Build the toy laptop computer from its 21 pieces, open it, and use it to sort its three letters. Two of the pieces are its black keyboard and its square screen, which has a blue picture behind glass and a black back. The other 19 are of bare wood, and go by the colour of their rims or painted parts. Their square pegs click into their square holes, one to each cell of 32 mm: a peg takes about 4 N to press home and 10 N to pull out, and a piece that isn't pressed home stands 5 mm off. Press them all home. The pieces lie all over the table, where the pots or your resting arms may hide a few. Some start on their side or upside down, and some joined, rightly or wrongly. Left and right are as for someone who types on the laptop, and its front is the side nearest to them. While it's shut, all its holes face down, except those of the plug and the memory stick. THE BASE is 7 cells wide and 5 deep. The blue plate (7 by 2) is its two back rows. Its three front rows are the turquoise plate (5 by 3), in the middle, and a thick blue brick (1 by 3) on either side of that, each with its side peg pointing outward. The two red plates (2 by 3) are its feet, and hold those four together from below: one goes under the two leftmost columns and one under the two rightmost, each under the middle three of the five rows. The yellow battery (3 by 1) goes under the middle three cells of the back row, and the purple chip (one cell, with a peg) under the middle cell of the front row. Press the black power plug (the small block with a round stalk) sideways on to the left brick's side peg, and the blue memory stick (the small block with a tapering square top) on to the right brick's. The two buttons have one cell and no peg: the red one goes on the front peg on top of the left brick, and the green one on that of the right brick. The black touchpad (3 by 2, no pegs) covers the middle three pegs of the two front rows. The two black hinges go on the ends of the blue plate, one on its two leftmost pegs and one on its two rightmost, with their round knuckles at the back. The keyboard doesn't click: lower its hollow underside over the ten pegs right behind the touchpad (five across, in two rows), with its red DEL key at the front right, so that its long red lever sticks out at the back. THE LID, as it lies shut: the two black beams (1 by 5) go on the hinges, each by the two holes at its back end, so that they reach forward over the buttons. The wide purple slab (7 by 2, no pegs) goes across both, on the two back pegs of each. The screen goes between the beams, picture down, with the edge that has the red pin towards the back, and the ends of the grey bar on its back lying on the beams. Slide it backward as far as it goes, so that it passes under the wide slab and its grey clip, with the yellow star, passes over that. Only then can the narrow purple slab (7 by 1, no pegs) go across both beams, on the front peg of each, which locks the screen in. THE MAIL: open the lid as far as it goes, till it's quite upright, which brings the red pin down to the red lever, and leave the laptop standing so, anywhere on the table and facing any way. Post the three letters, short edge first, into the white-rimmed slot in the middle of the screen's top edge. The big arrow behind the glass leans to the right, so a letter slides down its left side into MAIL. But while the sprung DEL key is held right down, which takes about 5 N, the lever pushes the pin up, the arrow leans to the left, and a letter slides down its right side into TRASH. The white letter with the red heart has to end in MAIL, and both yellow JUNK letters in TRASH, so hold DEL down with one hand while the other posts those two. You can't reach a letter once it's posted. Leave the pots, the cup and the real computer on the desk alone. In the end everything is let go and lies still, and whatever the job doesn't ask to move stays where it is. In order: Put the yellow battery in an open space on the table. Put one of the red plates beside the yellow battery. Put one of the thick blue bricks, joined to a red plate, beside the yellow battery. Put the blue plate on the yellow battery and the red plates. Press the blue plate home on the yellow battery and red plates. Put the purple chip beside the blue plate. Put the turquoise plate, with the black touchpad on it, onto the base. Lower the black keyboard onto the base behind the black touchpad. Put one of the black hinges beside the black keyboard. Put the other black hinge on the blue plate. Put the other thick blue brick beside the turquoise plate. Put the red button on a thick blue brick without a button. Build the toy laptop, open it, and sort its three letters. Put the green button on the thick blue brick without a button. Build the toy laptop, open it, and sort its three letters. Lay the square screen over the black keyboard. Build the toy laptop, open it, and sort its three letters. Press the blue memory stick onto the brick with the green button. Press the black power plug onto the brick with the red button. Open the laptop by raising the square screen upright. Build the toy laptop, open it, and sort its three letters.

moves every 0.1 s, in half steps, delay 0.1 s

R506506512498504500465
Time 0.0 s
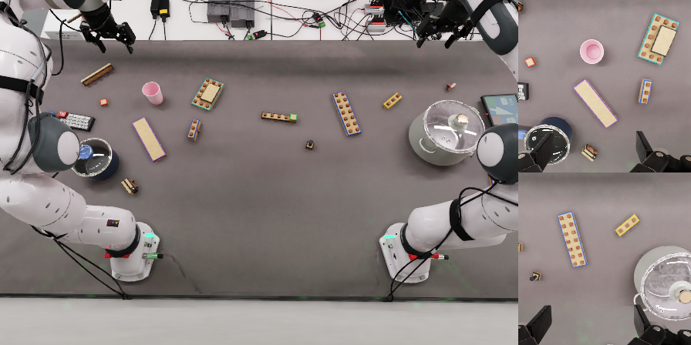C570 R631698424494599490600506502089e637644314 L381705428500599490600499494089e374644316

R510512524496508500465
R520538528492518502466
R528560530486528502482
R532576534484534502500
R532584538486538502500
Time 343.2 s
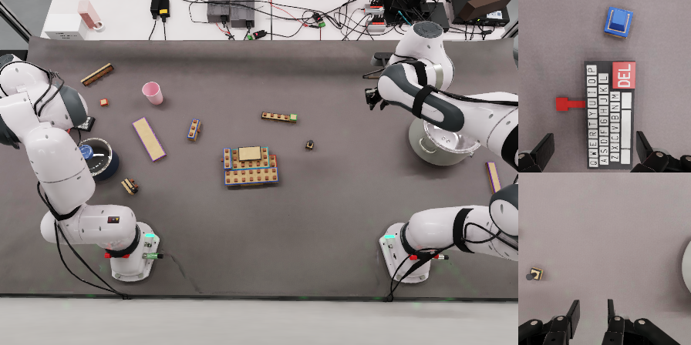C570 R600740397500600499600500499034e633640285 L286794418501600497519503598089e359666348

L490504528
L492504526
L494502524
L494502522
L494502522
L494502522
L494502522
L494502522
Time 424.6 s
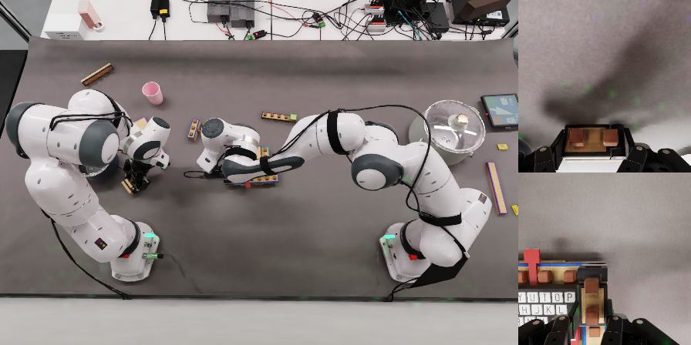C570 R463793355502600499400502495031e574691330 L359807343446570454566501425064e392650325

R496500506502498502490
R494500506
R494500506
R494500506
R494500506
R494500506
R494500506
R494500506
R494500506
R494500506
R494500506
R494500506
R496500506
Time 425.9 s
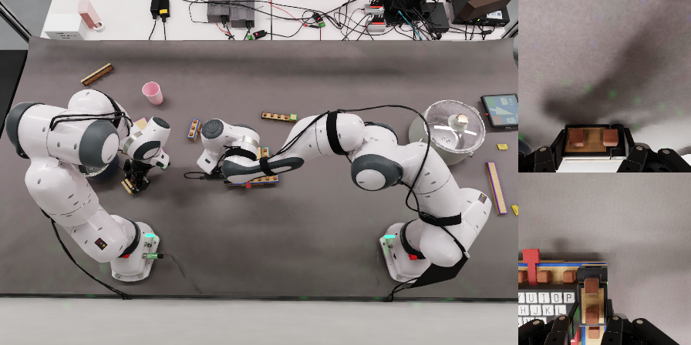C570 R462793355502600499400502494031e573691330 L359807343446570454566501425064e392650325

R496500506
R496500506
R502530502500500500490
R506552498498500498490
R508562496496500496490
R504560498498500498490
R500556502
R500556502500500500490
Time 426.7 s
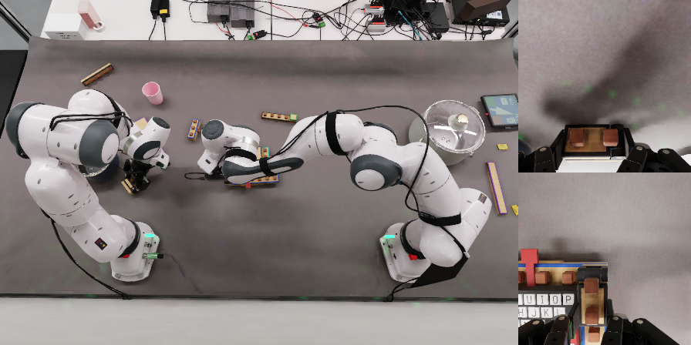C570 R462795355502600499400501494032e573692330 L359807343446570454566501425064e392650325

R498556502
R490530508502500502490
R484504512504500506490
R488504510504500504490
R494502504502500502490
R502502500500500498490
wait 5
R502502500500500498514
R502502500500500498513
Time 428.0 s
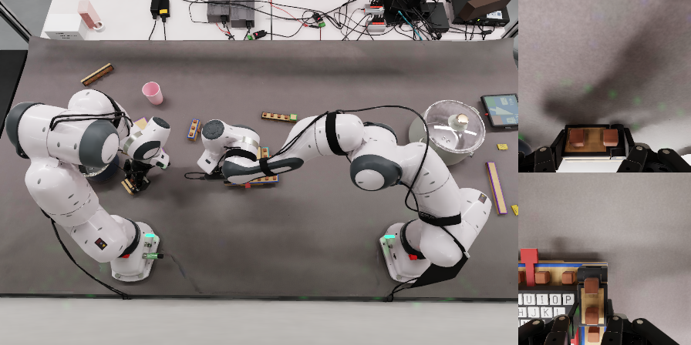C570 R462795356501600499400501494031e573692330 L359807343446570454566501425064e392650325

R502502500500500498513
R502502500500500498508
hold
hold
hold
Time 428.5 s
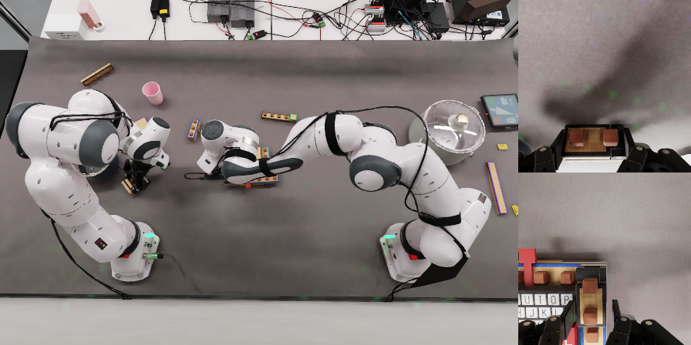C570 R462795356502600499400502494044e573692329 L359807343446570454566501425064e391650324

hold
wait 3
R500468500502500502500 L518480514508500494490
R498438504504498504500 L534462528514500486490
R520410496504496500500 L546432534516500482490
R544388486504496496500 L550408532516500480490
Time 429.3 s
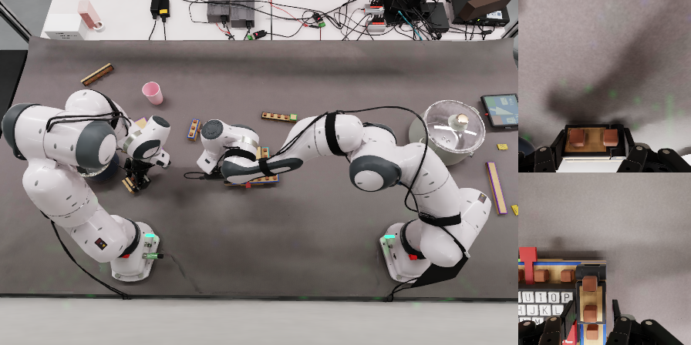C570 R462792356502600500400502493044e574690329 L362804347448574457565502424064e388648320

R572390482504498494500 L546402512510502482490
R594404482502502494500 L544408494506502484490
R612422486502506492500 L542418482502504486490
R596446486500506494500 L530444478498506490490
R598456490498512496500 L538456480498508488490
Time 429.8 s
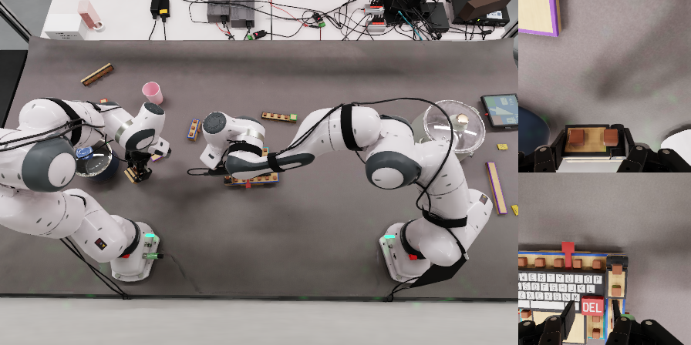C570 R472777358506600504401506492044e581678328 L369790350455581462565501424064e375641306

R598458492496518500500 L548462480496508486490
R604456498496522502500 L558462480494508484490
R586460498498518504500 L554466480494506486490
R588458500498520506500 L564468480494506482490
R590460500500522506500 L574468480496506478490
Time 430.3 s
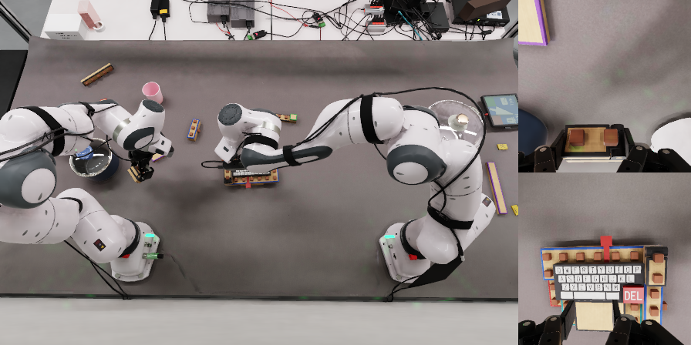C570 R487772361509599504400509498044e590667327 L376785349459584464561497421064e369640299

R598460504500524508500 L584468480496508476490
R582466500500520508500 L570472480496506480490
R586468502500522508500 L572474478496506480490
R590468502500522508500 L578476478496506478490
R596468506500524508500 L586476480496508474490
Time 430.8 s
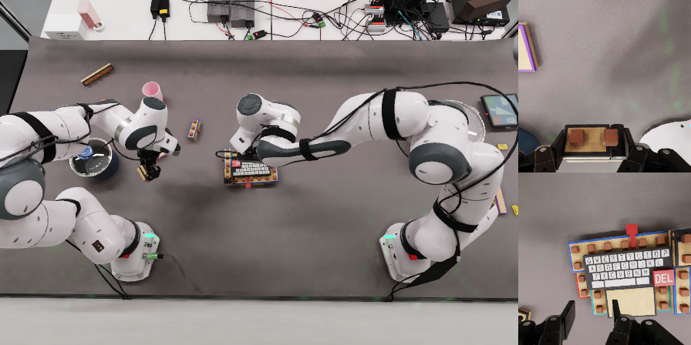C570 R500768365509600503401509507044e600659324 L387782349467588467557491419064e365640295

R580472502500520508500 L572478482496506478490
R584472504502520508500 L578480486498506478490
R588472504502520508500 L584482490500508476490
R596472508502522508500 L596484490502508472490
R580474504502518508500 L578486490500506478490
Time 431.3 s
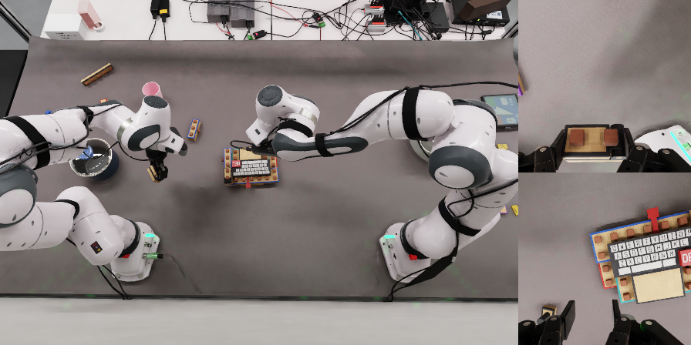C570 R514765370509600503402508518044e608652320 L399779348476592469552485416064e363640293

R584476508502518508500 L580486490500508478490e500500490
R588476508502520508500 L586486492500508476490
R598478514502522508500 L598486494502508474490
R578480510502516508500 L576488494502506480490
R584480512502518508500 L578488494502508478490
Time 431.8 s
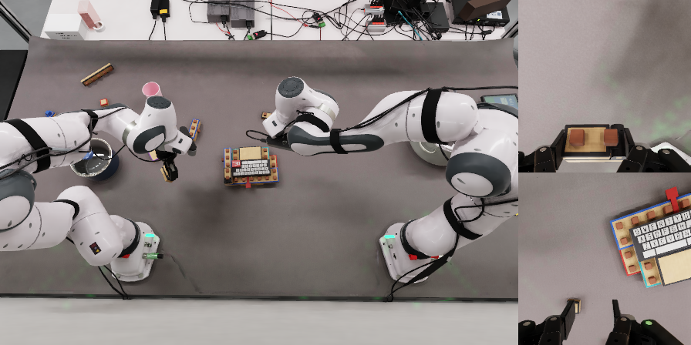C570 R527762374508600502404508527044e615648314 L411779348486595472547481414064e363640292

R586482512502518510500 L586488496502508476490
R596482516502522510500 L600488496502510472490
R606482520504522510500 L606488494504510472490
R612482522504524508500 L610490496504510472490
R610482520504524508500 L608492496504510474490
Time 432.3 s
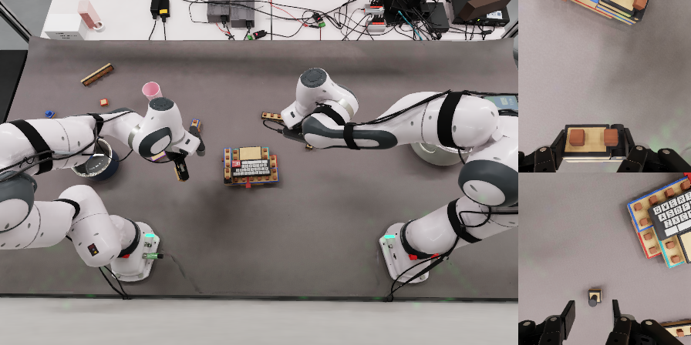C570 R542761379507600500407507536044e620644307 L426778348498597476539479410064e363640293

R608486518504524510500 L608494498504510474490
R606488518504524510500 L610498502506510476490
R606490518504522510500 L608502504506510476490
R606492518504522510500 L610508508506510478490
R606494518504524510500 L612512512506512478490
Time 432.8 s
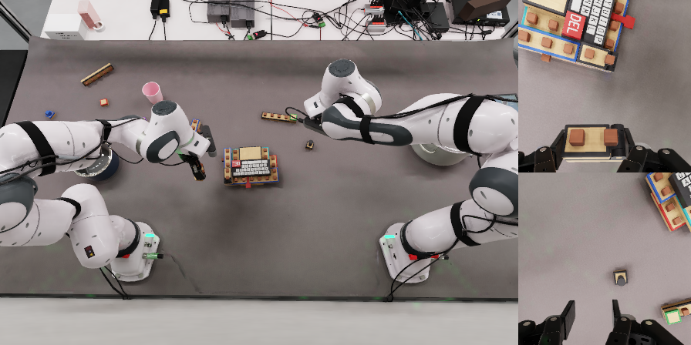C570 R560760384506600498411506546044e625642301 L443775348514597482531478407064e365640294

R604496518504524508500 L614514516508512480490
R602502516502524508500 L616514520510510480490
R600506514502522508500 L616514522510510482490
R598510514502522510500 L616512524512510480490
R574506508504518508500 L590512520508508486490
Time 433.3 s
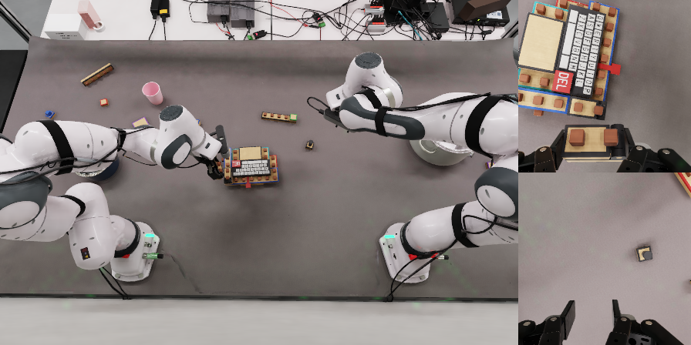C570 R578762389506600495417507555044e628641299 L461775350528595487522481404064e372640298

R570510506504518508500 L592512520510506486490
R570514506504518508500 L596510522510506484490
R580520510504520508500 L608508524512508480490
R580520516506518510500 L616510522514508478490
R574518522508518510500 L620514520514508478490
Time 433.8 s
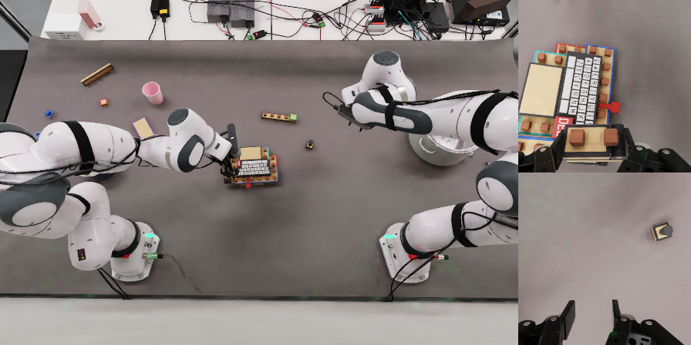C570 R592766392505600494422507562044e629641300 L476774353540591493516485402064e382641299

R556512520510516508500 L604518516512506484490
R536506518510512508500 L606524514514506484490
R524500518512510508500 L612526514514506482490
R516500514510508506500 L596526510512506484490
R512500508508506506500 L598540508512506486490
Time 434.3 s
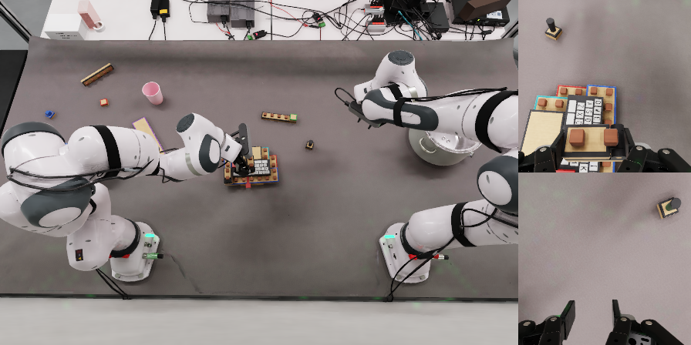C570 R598767397503600497424504565044e631641300 L492774356552585498511491401064e394643300

R510500502506506506500 L598550508512506484490
R510500502506506506500 L586546506510504488490
R510500500506506506500 L578556502510504488490
R510500500506506506500 L568560500508502490490
R510500500506506506500 L562560498508504488490
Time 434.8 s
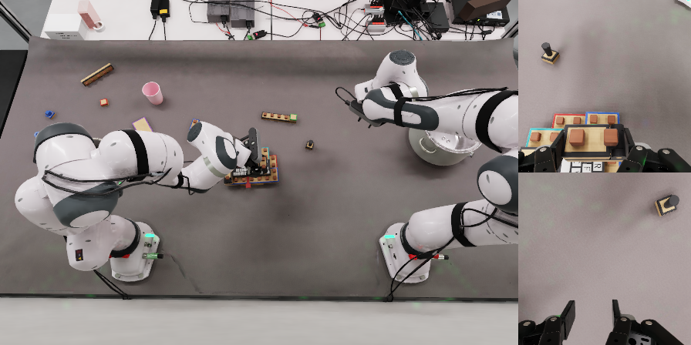C570 R599767397503600497424504565044e631641300 L503779356560580502508496400064e405647301

R510500500506506506500 L554552496506504490490e562536522
R510500500506506506500 L550546494504502490490e554532522
R508500496504506504500 L548540492502502488490
R506496494 L544534494500502488490
R502492494 L542534490500502488490
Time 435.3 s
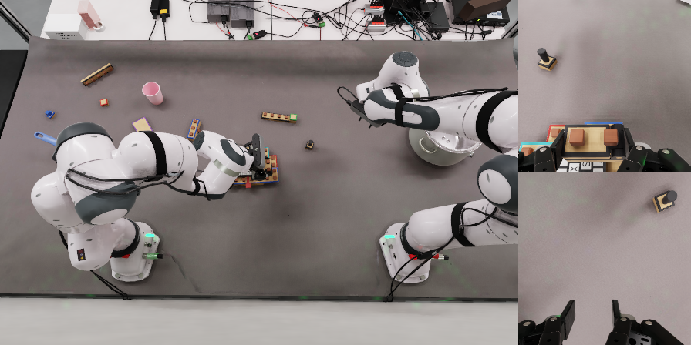C570 R600769398501600499426502567044e631641300 L507785356564577504507500400064e412651303

R498490494 L540532488498502490490
R498490494 L540530488498502490490
R498490494 L542528488498500488490
R498490494 L540524490498500488490
R498490494 L536522492498500490490
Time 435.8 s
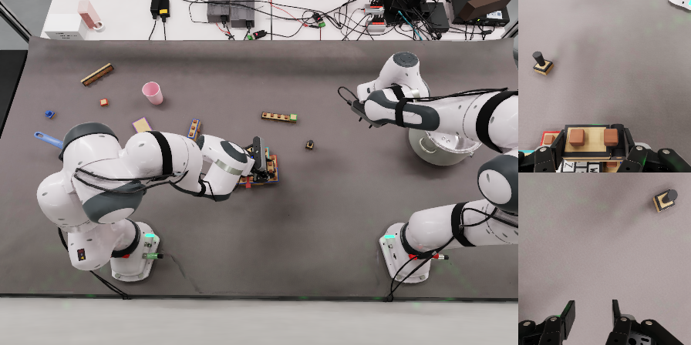C570 R600768397501600499426501567044e631641300 L510787355567574504507500400064e414652304

R500492494 L532520494498500492490
R498496496 L530516498500500494490
L528516498
L528516498
R496504500 L526518496
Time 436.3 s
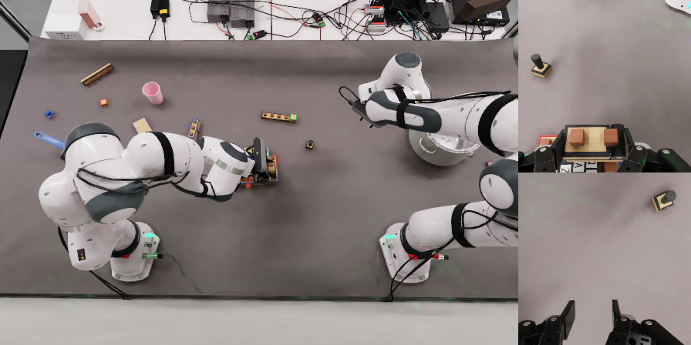C570 R600767397501600500426500568044e631641298 L510787355568573504506500400064e415653304

R496504500 L526518496
R496502500 L526518496
R496502500 L526518496
R496502500 L526518496
R496502500 L526518496
R496502500 L522518496
R496502500 L516516496
R496502500 L510510496
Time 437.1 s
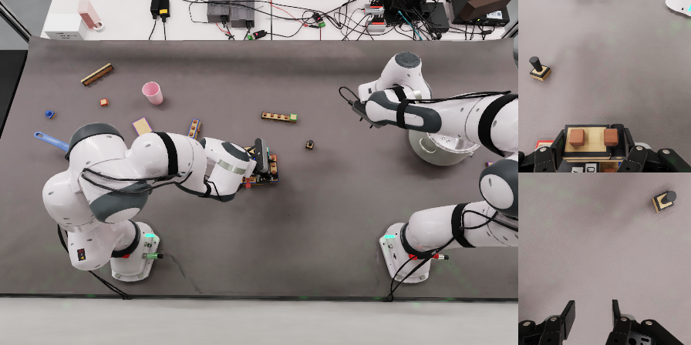C570 R600767397501600500426500567044e631641298 L513789355569572504507499400064e417654305

L506502496
L504496494
L502496494
L500496494
L500496494
L500496494
L500496494
L500496494
L500496494
L500496494
L500506494496502500490
L500516496
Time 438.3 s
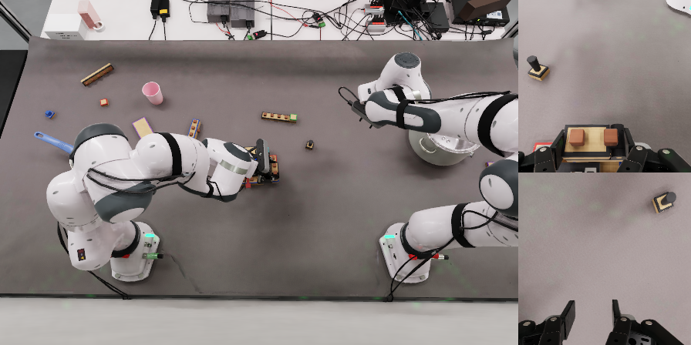C570 R600767397501600500426500567044e631641298 L514790355570572504506499400064e418655305

L498516498
L496520500
L496520502
L498518504
L498518506
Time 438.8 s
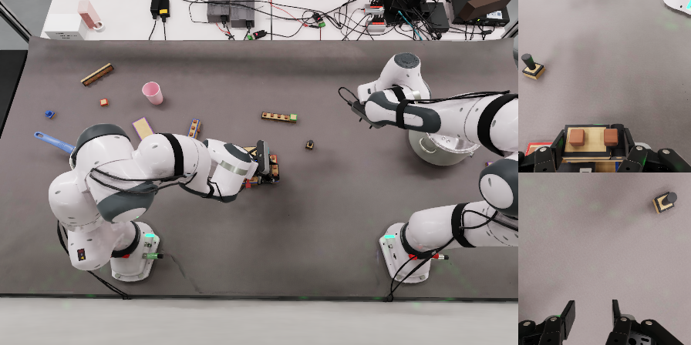C570 R600768396501600500426501567044e631641298 L514792353570572502505498400064e419656305

L498516506
L498516508
L496516508
L496516510
L496516510
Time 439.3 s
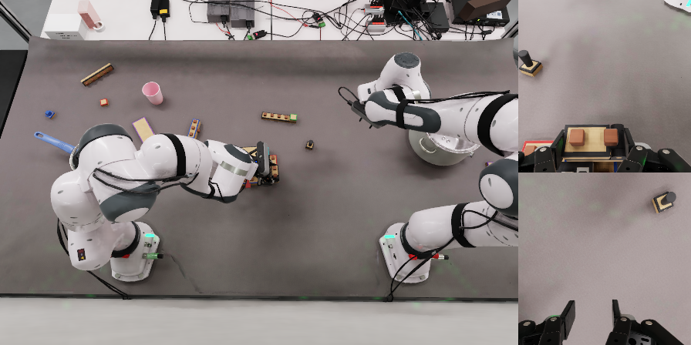C570 R600767397501600500426500568044e631641298 L514794353569572502505498400064e420656305

L498516510
L498516512
L498518510
L496518510
L496518510
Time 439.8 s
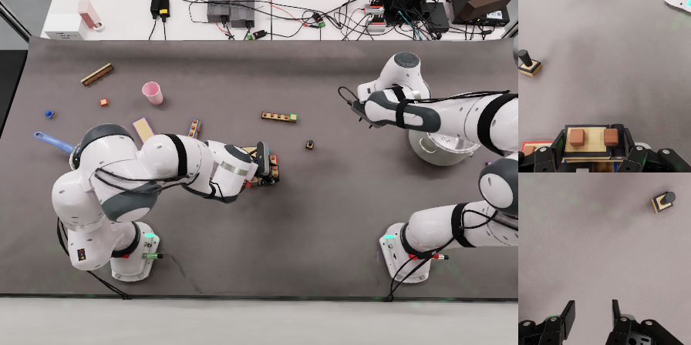C570 R599767397500600500426501568044e631641299 L514794353570571502505498400064e421657305

L496518510
L496518510
L496518510
L494518510
L494518508
L494518508
L494518508
L492518506
L492518506
L492518506
L492518506
L492518506
L492518506
L492518506
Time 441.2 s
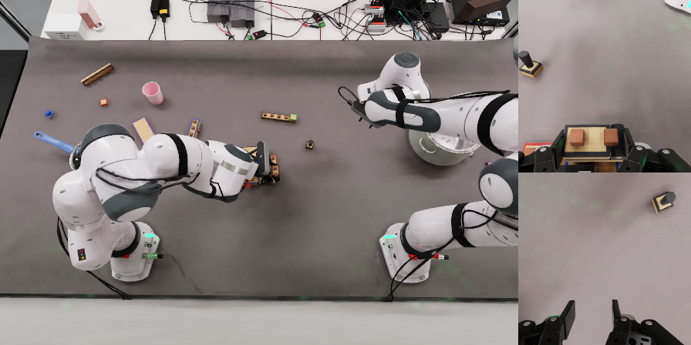C570 R600767397500600500426501568044e631641299 L515794354570571502505498400064e421657306

L492518504
L492518504
L492518502
L492518502
L490514502
L486510502496500502490
L486510502
L484510502
L484510500
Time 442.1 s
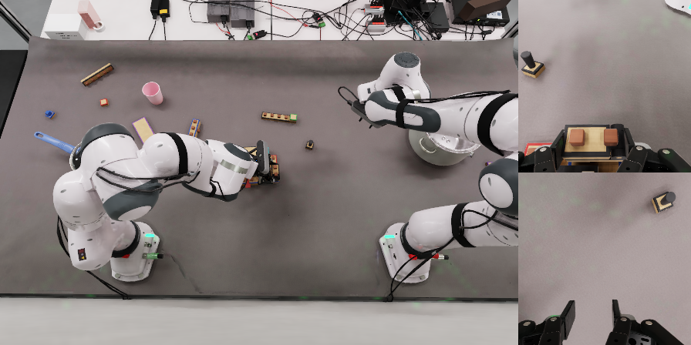C570 R600767397500600500426501568044e631641299 L515794355571570502506497400064e421657306

L484510498
L486510496
L486510494
L488510494
L490510492
L490510492
L490510492
L490510492
L490510492
L490510492
L490510492
L490510492
L490510492
L490510492
L490510492
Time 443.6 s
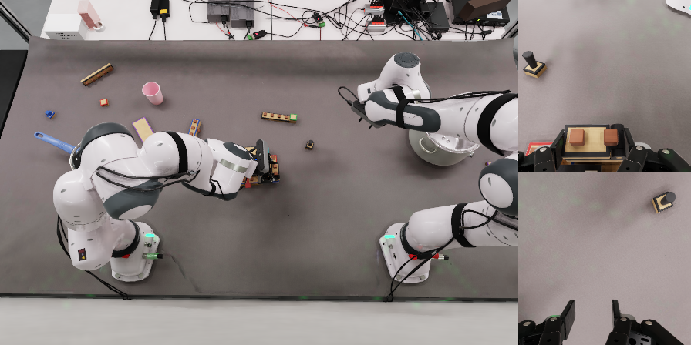C570 R600767397500600500426501568044e631641299 L514794355571570502506497400064e421657307

L490510492
L490510492
L490510492
L490500490
L488490488
L488490488
L486490488
L486490488
